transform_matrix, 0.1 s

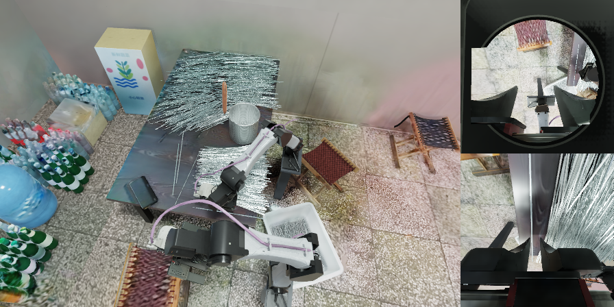R 249 64 548, 26 -1 -97, 7 -100 3, 22. L 281 348 805, 49 -2 -87, -1 -100 2, 87. Camera 148 500 1594, 12 -56 -82, -98 -21 0
right matrix: 0.963 0.066 0.260 0.249 0.071 -0.997 -0.013 0.064 0.259 0.031 -0.965 0.548; gripper: 0.022
left matrix: 0.874 -0.009 0.487 0.281 0.002 -1.000 -0.022 0.348 0.487 0.021 -0.873 0.805; gripper: 0.087

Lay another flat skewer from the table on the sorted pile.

right matrix: 0.962 0.063 0.264 0.250 0.064 -0.998 0.005 0.069 0.264 0.012 -0.965 0.550; gripper: 0.023
left matrix: 0.873 -0.009 0.488 0.281 0.003 -1.000 -0.022 0.348 0.488 0.021 -0.873 0.806
